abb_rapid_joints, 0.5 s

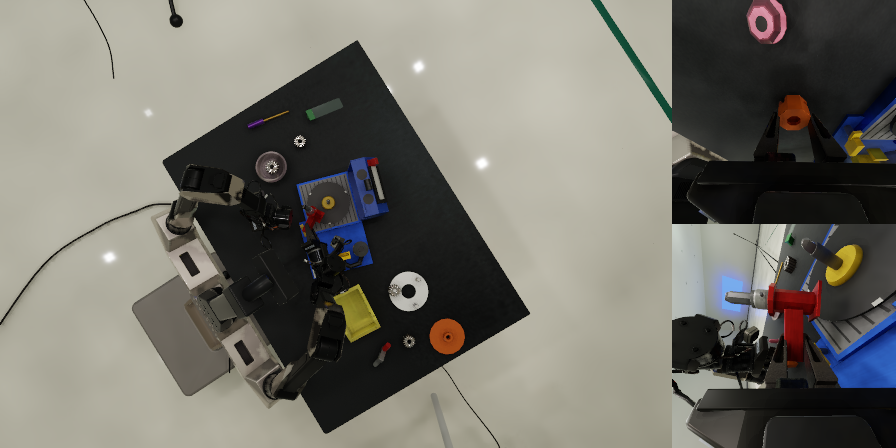R joints 43 111 -57 -46 23 36, 334 77 90, 23 93 -27, 28 -33 -90, 22. L joints -43 91 -52 24 15 -113, 227 161 27, 2 -5 -100, 97 -25 3, 38. Camera 382 -31 1459, 3 5 -100, 85 -52 0
T_ROB_R: MoveAbsJ [42.9,111.4,-57.1,-46.1,23.2,35.6], vmax, fine, tool0;
T_ROB_R: g_MoveTo 22.0;
T_ROB_L: MoveAbsJ [-42.9,91.3,-52.2,24.1,15.3,-112.9], vmax, fine, tool0;
T_ROB_L: g_MoveTo 37.9;

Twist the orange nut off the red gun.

T_ROB_R: g_MoveTo 0.0;
T_ROB_L: MoveAbsJ [-42.6,91.9,-51.5,22.7,15.3,-112.7], vmax, fine, tool0;
T_ROB_L: g_MoveTo 0.0;
